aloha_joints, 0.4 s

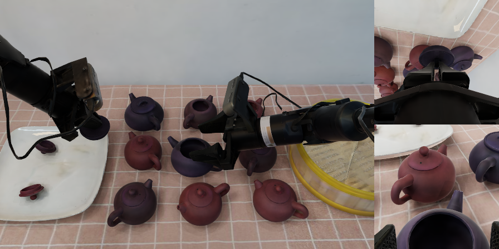R joints 17 129 -75 -84 -50 46, 422 10 72, 22 87 -44, 97 -25 -1, 68. L joints 5 113 -83 -38 57 97, 437 219 121, 25 -46 -85, 95 30 12, 6. Camera 17 33 554, 69 1 -73, 0 -100 -1
[0.091, 1.970, -1.455, -0.657, 1.002, 1.699, 0.07, 0.293, 2.250, -1.318, -1.474, -0.874, 0.797, 0.69]

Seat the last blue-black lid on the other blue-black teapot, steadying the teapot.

[-0.075, 1.999, -1.557, -0.580, 1.014, 1.525, 0.01, 0.297, 2.290, -1.326, -1.447, -0.877, 0.758, 0.69]
